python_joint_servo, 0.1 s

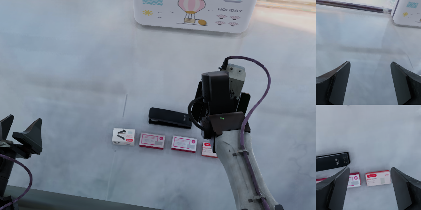R joints 16 108 83 -29 14 19, 454 -130 110, 62 -8 -78, -14 -99 -1, 71. L joints 31 74 15 60 32 -8, 341 326 169, 100 -1 2, -1 -99 14, 70. Camera 47 -45 1033, 41 7 -91, 16 -99 0
right.servo_j([0.273, 1.887, 1.443, -0.499, 0.242, 0.339])
right.gripper.move(0.071)
left.servo_j([0.540, 1.293, 0.263, 1.047, 0.552, -0.148])
left.gripper.move(0.070)

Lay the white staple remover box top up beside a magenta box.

finish()
